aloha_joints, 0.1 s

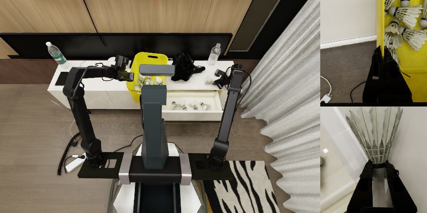R joints -24 130 -115 30 45 -68, 518 -424 23, 41 50 -76, 83 -56 9, 17. L joints -29 91 -75 13 18 -8, 431 183 180, 56 -13 -82, -15 -99 5, 3. Camera -198 -29 950, 48 1 -88, 2 -100 0
[-0.507, 1.580, -1.302, 0.221, 0.319, -0.144, 0.03, -0.420, 2.264, -2.010, 0.522, 0.779, -1.185, 0.17]

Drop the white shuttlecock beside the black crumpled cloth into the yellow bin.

[-0.507, 1.580, -1.302, 0.221, 0.319, -0.144, 0.00, -0.418, 2.169, -2.037, 0.620, 0.768, -1.174, 0.00]
